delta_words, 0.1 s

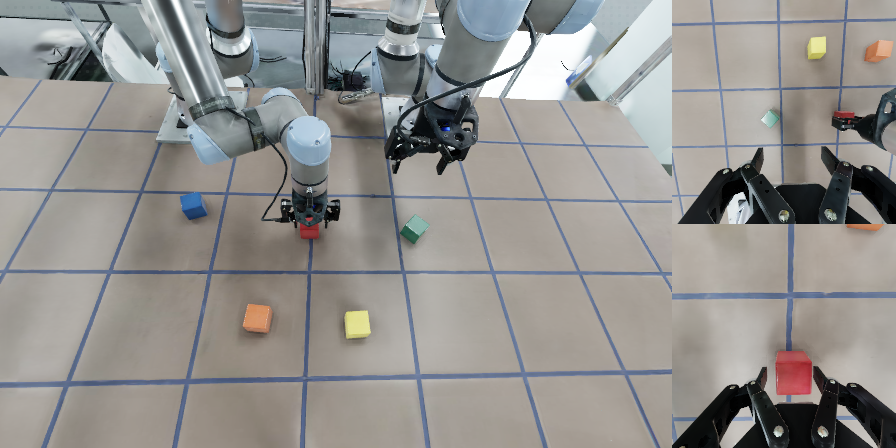R -26 674 384, -1 100 0, -100 -1 -3, 75. L 191 453 391, 0 100 0, -100 0 -2, 87. Camera 707, 5 87 50, 100 -6 0

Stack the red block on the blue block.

R down 5 tipaway 0 close 14 L right 0 close 1
